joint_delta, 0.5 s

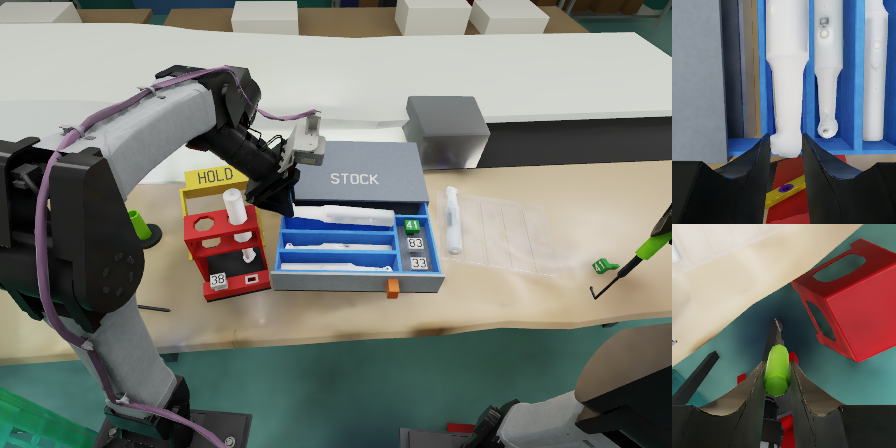R joints -39 85 110 -87 -6 -10, 222 -393 312, 44 -21 -87, -45 -89 -1, 17. L joints -8 102 91 -68 41 76, 344 93 169, 5 -68 -73, -100 -4 -2, 23. Camera -69 -6 628, 64 3 -77, 7 -100 2

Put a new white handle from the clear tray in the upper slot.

R500500500500500500483 L505506492507506505477
